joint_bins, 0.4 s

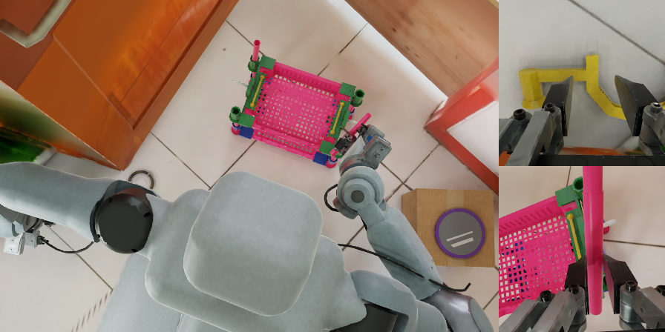R joints -57 47 -12 130 97 -19 73, 382 -120 304, 54 13 -83, -15 -96 -24, 15. L joints 134 -5 -1 -88 82 16 -1, -76 557 79, 8 2 -100, -21 98 0, 37. Camera 1 -3 1792, 15 6 -99, 37 -93 0

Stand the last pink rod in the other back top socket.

149 151 111 112 99 122 143 0 128 128 128 128 128 128 128 94
